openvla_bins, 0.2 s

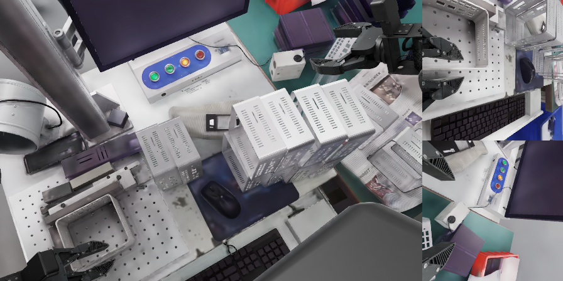R 268 -237 785, -62 -23 75, 61 -74 28, 108. L -244 267 727, 62 -5 79, 49 81 -33, 34. Camera 811, 0 -38 -93

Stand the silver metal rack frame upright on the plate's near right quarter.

128 128 128 128 128 128 255 129 128 128 128 128 128 0
